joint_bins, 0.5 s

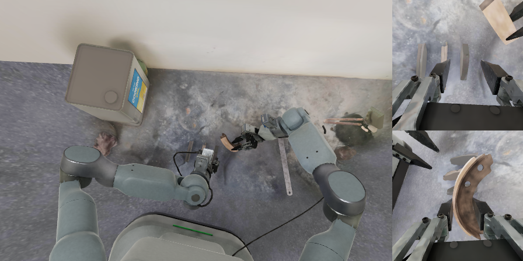R joints -2 65 -79 40 52 8 -74, 403 -95 129, -42 61 -67, 89 16 -42, 31. L joints 23 -59 66 -109 -102 -6 -70, 335 -8 156, 43 -13 -89, 0 -99 15, 47. Camera 280 39 1268, 13 3 -99, 22 -97 0

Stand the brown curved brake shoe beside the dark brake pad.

108 121 147 118 169 98 118 0 129 129 127 119 134 121 128 122
